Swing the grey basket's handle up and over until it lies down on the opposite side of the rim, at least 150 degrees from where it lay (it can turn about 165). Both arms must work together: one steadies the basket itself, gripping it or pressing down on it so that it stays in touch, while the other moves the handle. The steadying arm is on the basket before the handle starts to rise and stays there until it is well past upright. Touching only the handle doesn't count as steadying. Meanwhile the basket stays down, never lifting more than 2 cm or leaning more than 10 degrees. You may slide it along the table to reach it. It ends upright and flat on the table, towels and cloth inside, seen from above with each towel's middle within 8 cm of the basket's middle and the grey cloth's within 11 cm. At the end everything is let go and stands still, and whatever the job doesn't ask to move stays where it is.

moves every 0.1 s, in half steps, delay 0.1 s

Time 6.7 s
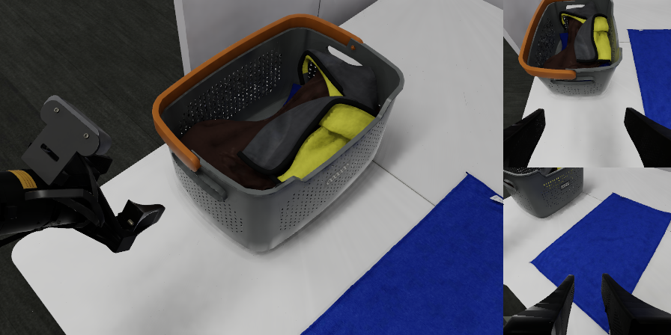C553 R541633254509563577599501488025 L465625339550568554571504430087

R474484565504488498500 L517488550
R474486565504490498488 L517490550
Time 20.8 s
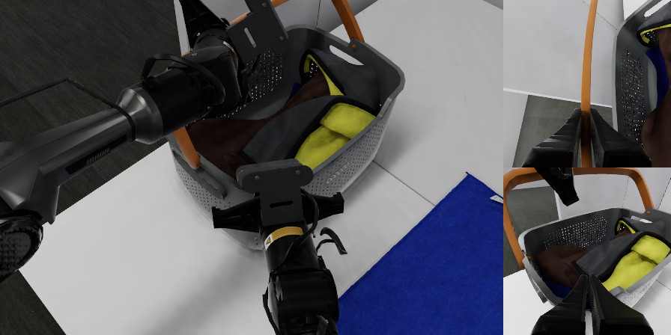C553 R507645357487534593599500513003 L489621401499545590544581460021

R507584493478500494500 L483522519479504476540
R508584494478500494500 L475524526473502468520
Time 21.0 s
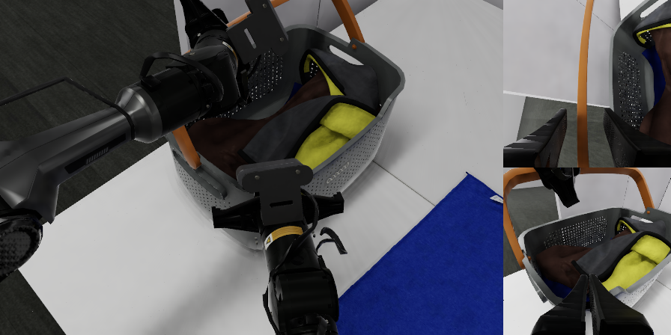C553 R507645356487534593599500513003 L488623402502550587547576456055

R508584494480500496500 L481526521469504462507
R507586493477500496500 L490524515468504461500
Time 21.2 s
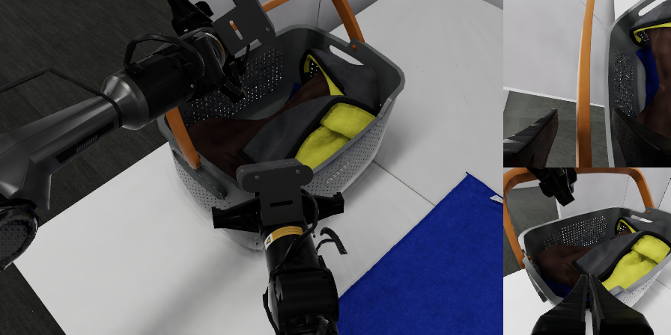C553 R507645356487534593599500513003 L485626404506557582555567449061

R507588493477500496500 L502522507468504461500
R507586493477500496500 L507518501468504461500
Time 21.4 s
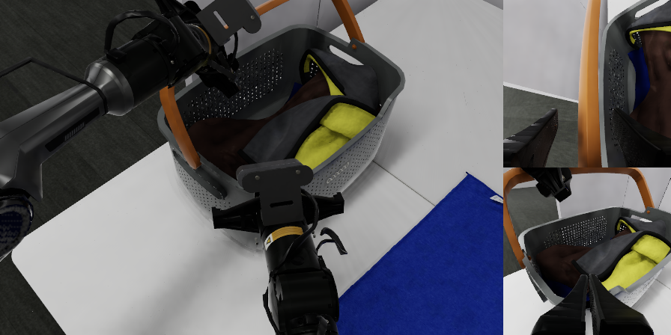C553 R507645356487534593599500513003 L484628405513564576561555443061

R508584494480500496500 L514514494468504461500
R508586494478500494500 L516512488468504461500
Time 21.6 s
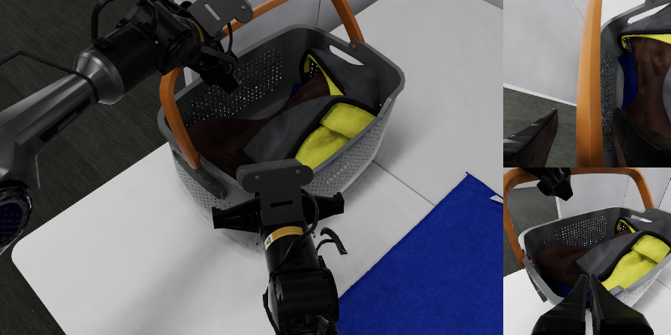C553 R507645356487534593599500513003 L485629404521568570566543438061

R507588493477500496500 L520510480467504462500
R507586493477500496500 L524506476468504464500
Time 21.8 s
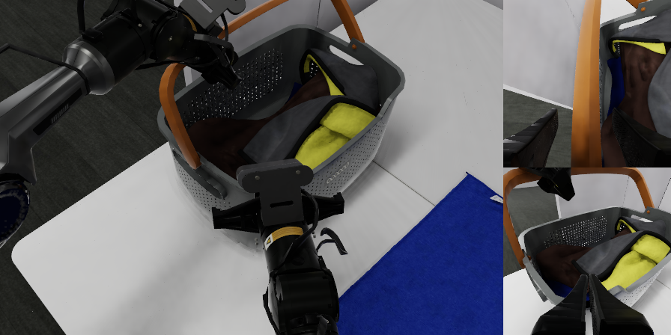C553 R507645356487534593599500513003 L487630403529572564569530435061

R508586494478500494500 L534502471476504473495
R508586494478500494500 L541498466482504481495
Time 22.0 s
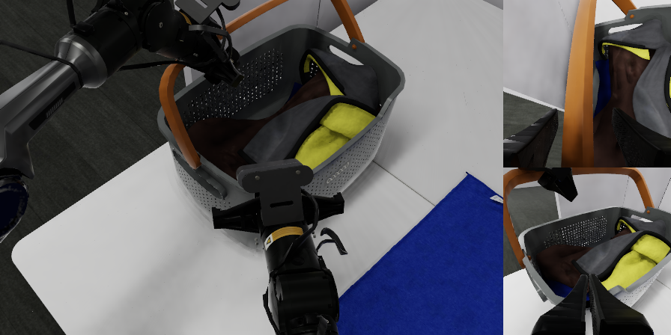C553 R507645356487534593599500513003 L489630401536574557571518432060

R508584494480500496500 L548484465491502489500
R508586494478500494500 L559472461494504495500
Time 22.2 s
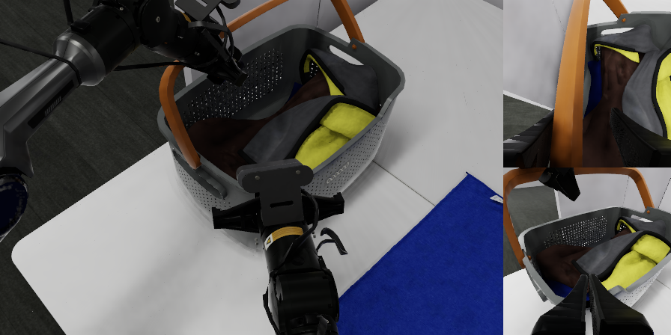C553 R507645356487534593599500513003 L491630399538574555572514432057

R508586494477500496500 L574468453496506496500
R508586494477500496500 L583470443496508499500
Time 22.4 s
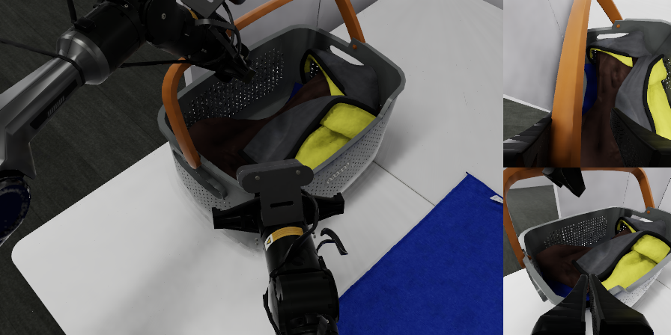C553 R507645356488534593599500513003 L495626397540574555572513431057

R508584494478500494500 L567484455497506500500
R507584493480500496500 L565496454
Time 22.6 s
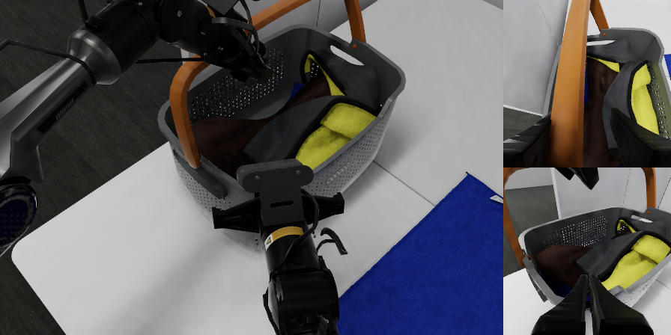C553 R507645356488534593599500513003 L501623393541574554570512430057

R508584494480500496500 L568500454496502502500
R507586493477500496500 L560500460
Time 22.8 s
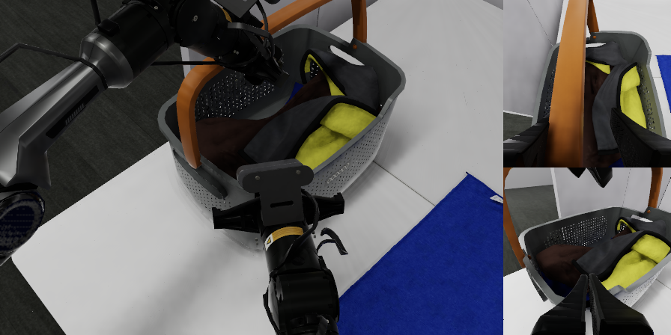C553 R507645356488534593599500513003 L506623390541574553570512429057

R507586495477500496500 L563508457496502507500
R507586495478500494500 L565514456498500514500
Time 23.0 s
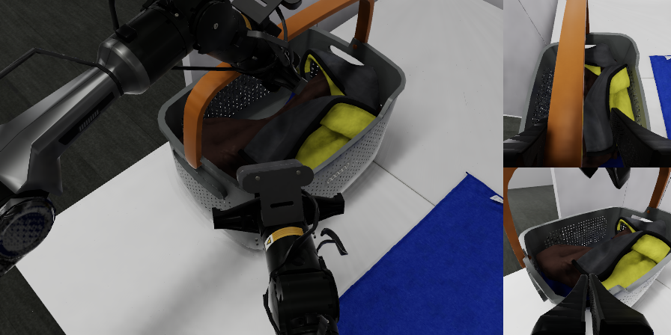C553 R507645356488534593599500513003 L511623386541575552569511428057

R508584494480500496500 L567524455501500517500
R507586493480500496500 L565528456502498518500
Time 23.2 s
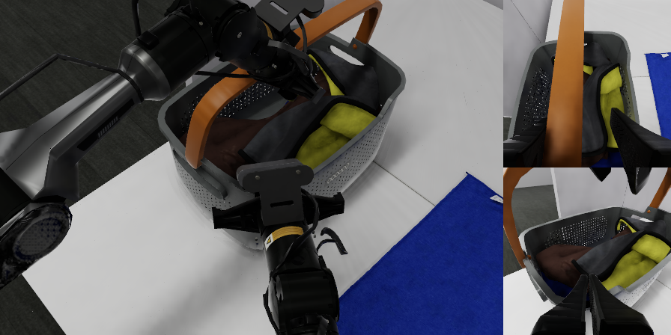C553 R507645356488534593599500513003 L517624382538577551568515428057

R507576493480500496500 L553532461504498517500
R507564493483500495500 L545534465504498517500
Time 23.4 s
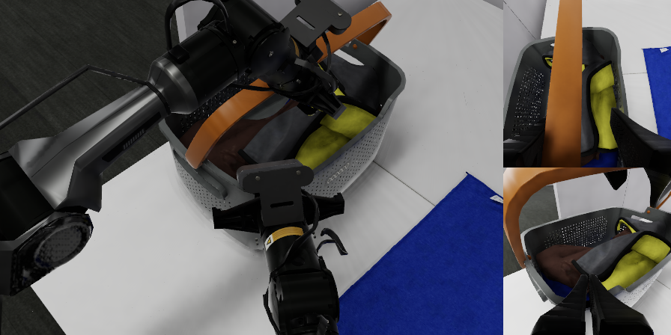C553 R507645356488534593599500513003 L522627379534579552567519428057

R507534493490500496500 L531528474505498512500
R507506493500500497500 L523520480505498510500
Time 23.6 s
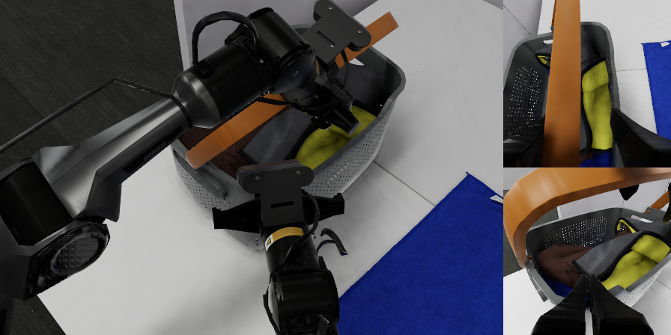C553 R507645356488535593599500513003 L525630376530580552566522428057

R507480495507502498500 L516516485505498507500
R506454487508500500500 L515514486506498505500
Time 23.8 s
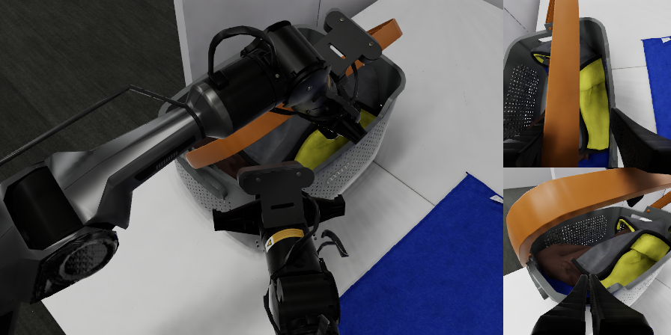C553 R508645355488534593599499513003 L526632375529580553566524429057

R507430480508500500500 L515516486507500507500
R506418478508500500500 L512518487506500505500
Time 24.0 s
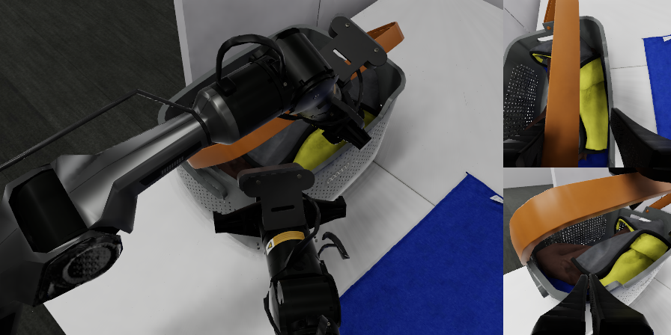C553 R508644354488535593599499513003 L527632374527579554566526429057

R509424457503500500512 L513520488507500507500
R510446434493500499512 L512522489510500506500
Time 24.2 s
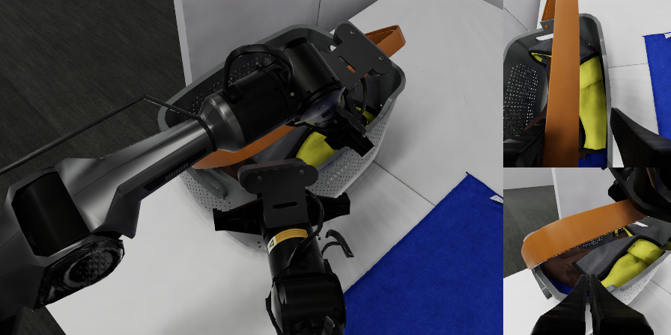C553 R508639352488534593599499513006 L528634373526579555565528429057

R512466417484500497507 L514524491512500508500
R513474413484500497531 L515528489512500511500
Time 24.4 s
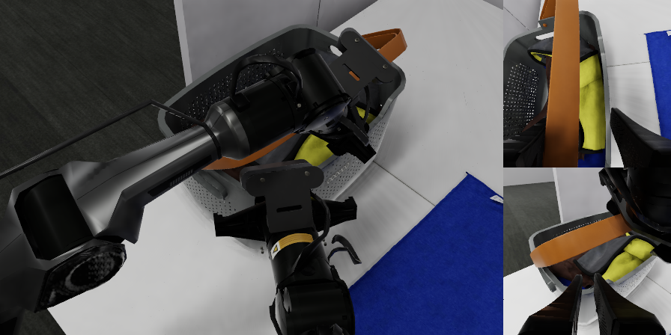C553 R509635345488539591599499513014 L528636372524578557564531430057

R513478413486500498531 L515528489512502511500
R513484410484500497518 L515530489513502509500
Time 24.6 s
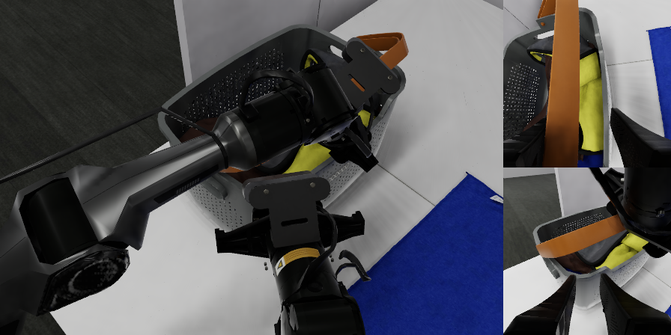C553 R510633337488543589599499514043 L529638371521578559563535431057

R510488437489500498500 L511522494510502506500
R510490437491500498535 L510524495510500506500
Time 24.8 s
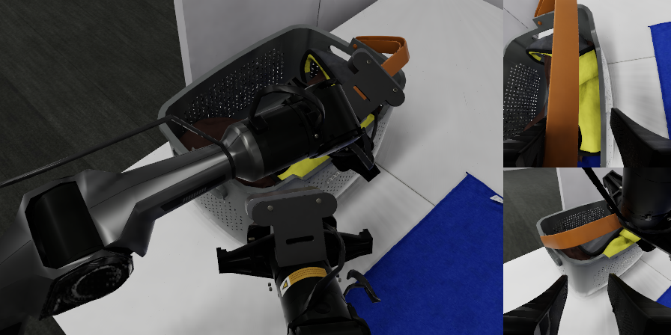C553 R511633331488547587599499514045 L530640371520576561562539432057

R513492428491500498535 L510530495513500509500
R513494416489500498522 L511536491513502512500
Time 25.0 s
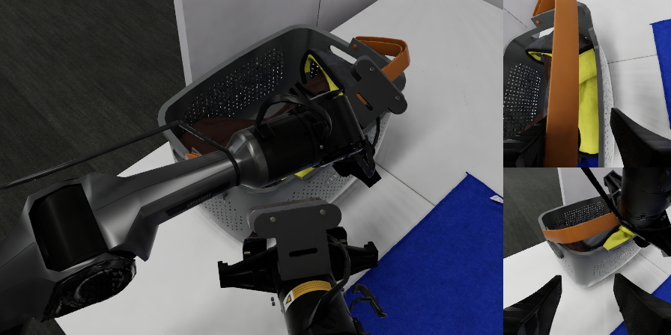C553 R511633327488549586599500514067 L530641370518576563562541433057

R513490413491500498524 L511540491513502512500
R512490411491500498521 L509542492513502512500
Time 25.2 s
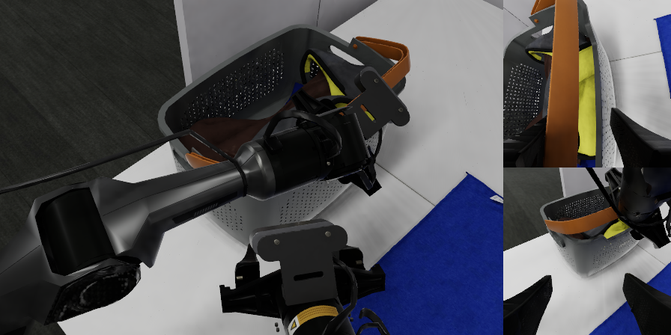C553 R512632318488553584599500514088 L531645370515574566560546434057

R509492436494500498511 L508530497510502506500
R508494449496500499500 L508526497507502504500
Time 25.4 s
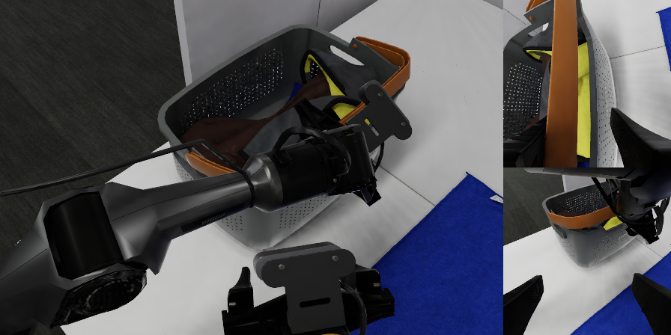C553 R513632312489555583599499514099 L531648369513572568558550435057

R509496454496500499500 L508524497
R506496466 L507518495
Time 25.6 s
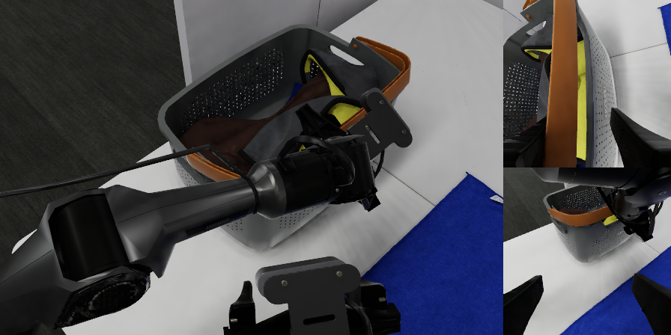C553 R513632308489556582599499514099 L531649369513572568558550436057

R503494481 L507512495
R501494493 L500492492500502500507
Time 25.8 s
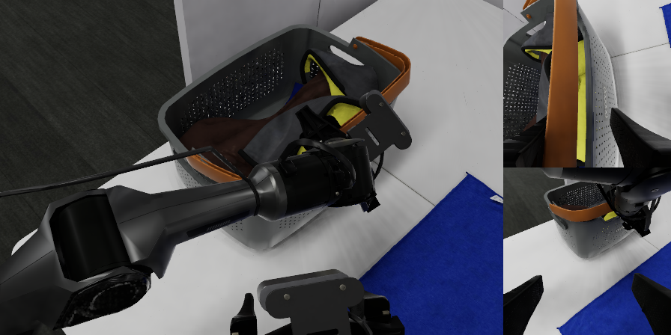C553 R513632307489557582599499514099 L531650370513571569558551437057

R501496496 L494472486500502500507
R503496497 L490448478501506496540
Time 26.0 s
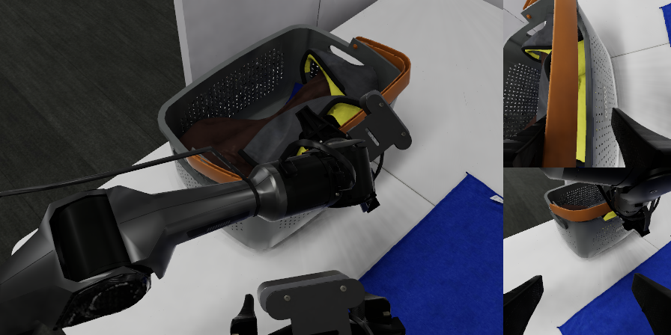C553 R513632306489557582599499514099 L531650369513572569558551436063

R503494497 L487422470502508489537
R503494497 L489432474502508489522
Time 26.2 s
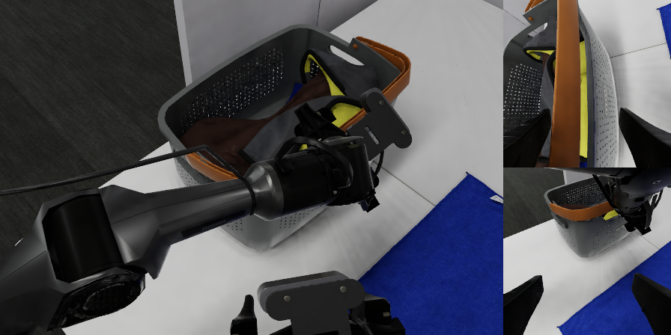C553 R513632306489557582599499514099 L530644368515571569558550435096

R503494497 L491434474502508486500
R503494497 L494440473502510486500
